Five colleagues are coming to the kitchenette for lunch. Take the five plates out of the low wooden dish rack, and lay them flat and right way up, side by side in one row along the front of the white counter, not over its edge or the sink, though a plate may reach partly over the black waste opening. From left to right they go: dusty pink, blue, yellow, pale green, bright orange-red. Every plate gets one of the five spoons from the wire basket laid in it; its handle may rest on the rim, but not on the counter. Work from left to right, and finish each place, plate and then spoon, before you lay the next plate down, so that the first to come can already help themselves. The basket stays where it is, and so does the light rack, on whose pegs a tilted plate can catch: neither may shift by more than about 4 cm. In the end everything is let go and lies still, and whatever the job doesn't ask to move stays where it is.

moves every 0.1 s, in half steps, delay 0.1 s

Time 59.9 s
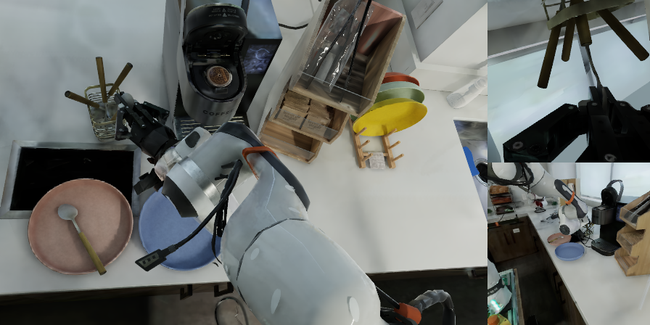C563 R477668357435509575426472439009e548582229

R482430501491498487491
R480424502490498485491
R480420502489498483491
R481412503488498482491
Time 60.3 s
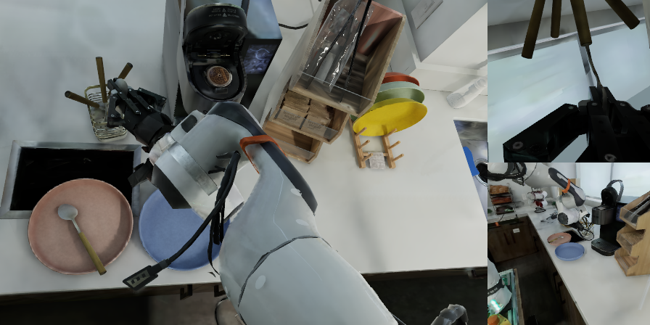C563 R474656357435515575425473440009e548578223

R481404503488498482491
R499400494483500489491
R515400485477504496491
R548452467460508506491
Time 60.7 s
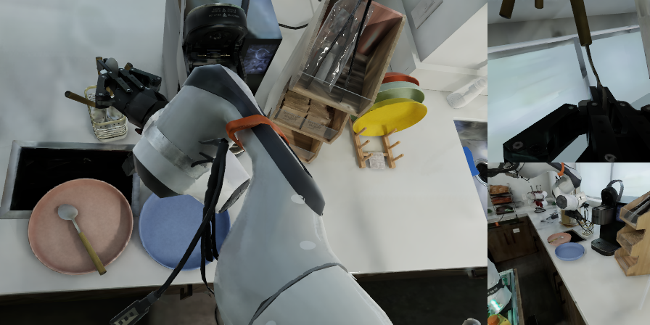C563 R472639355435524572424471441009e548575216

R553490468462510505491
R574534455452510508491
R566550459458508507491
R577570449449508507491
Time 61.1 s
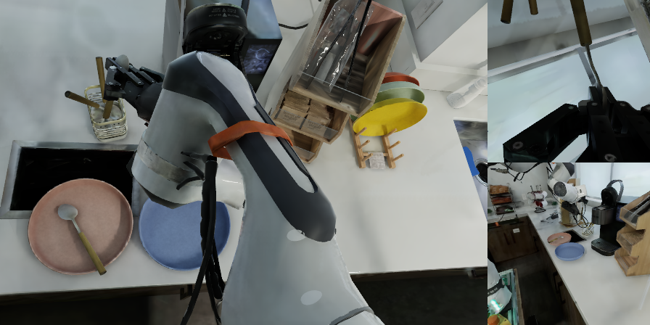C563 R478637351436533569424457451009e549572210

R560558456457506505491
R568568445447506506491
R552550453457504505491
R563564445446506505491
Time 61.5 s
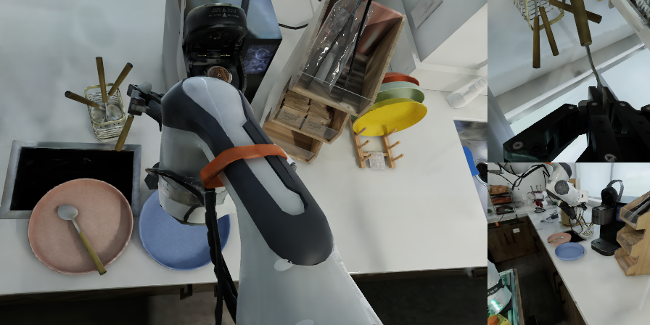C563 R487646345437547562425444466009e551571206

R551548456458504502491
R564566447445506500491
R573582437433510498491
R584598429419514494491
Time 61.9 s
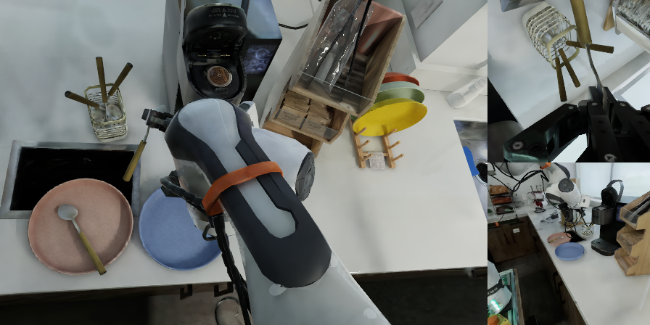C563 R494656338437561549425435485009e553570204

R588604427413520491491
R588602427412522485491
R582600432412526482491
R577602440413528479491
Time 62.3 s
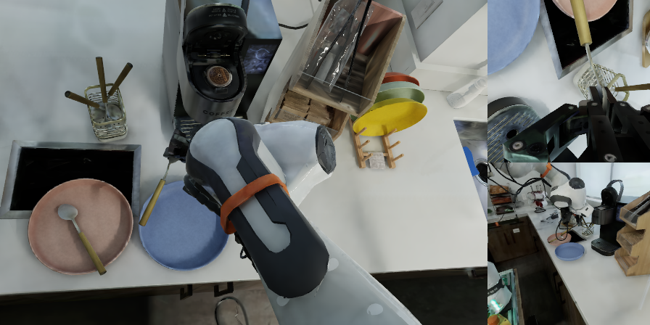C563 R506671325444580522423440521009e556570205

R571604450416532475491
R567606461416534475491
R562608471420534475491
R558612477423534476491
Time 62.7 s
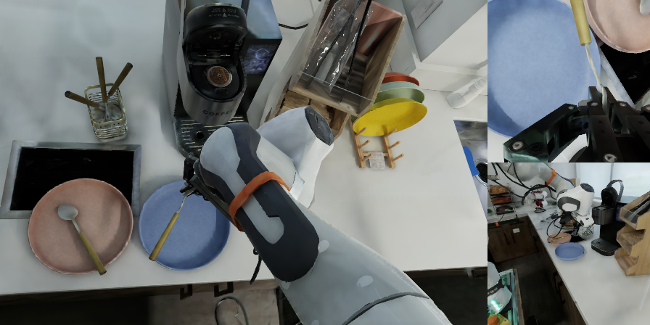C563 R517686311454589492424466555009e557572211

R545608494439528481491
R532604508455522484491
R520594519474512489491
R511582524485506493491
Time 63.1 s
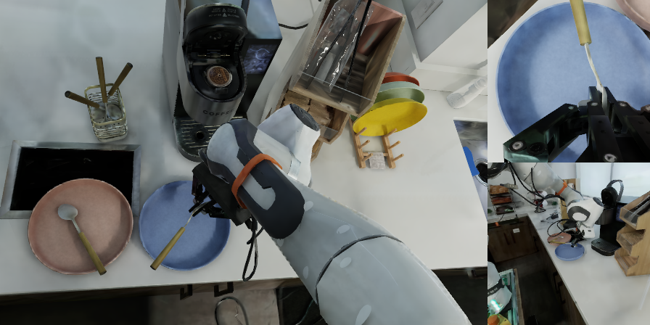C563 R523701305459586471432492573009e558578224

R505554527493500495491
R505532529
R505516529
R506508528504498495491
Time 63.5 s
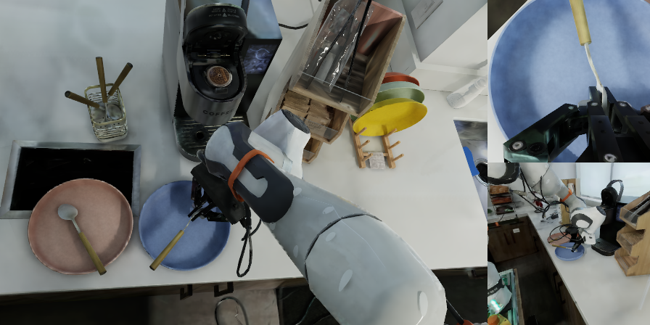C563 R523709305458585467434497575009e558582231

R505506527504498495529
R504508520503498496529
R501510515501500497529
R500510509501500497519
